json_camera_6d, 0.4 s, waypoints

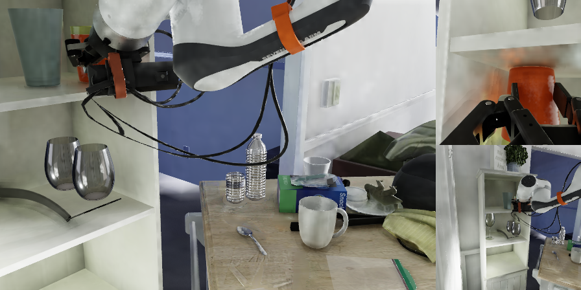R -216 -146 794, -44 20 88, -87 14 -47, 45. Camera 544, 0 -96 -27
{"arm": {"position": [-0.216, -0.146, 0.794], "rotation": [0.217, 0.970, -0.112, -0.873, 0.142, -0.466], "gripper": 0.045}}

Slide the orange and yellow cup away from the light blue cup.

{"arm": {"position": [-0.228, -0.143, 0.796], "rotation": [0.215, 0.969, -0.120, -0.867, 0.133, -0.480], "gripper": 0.045}}
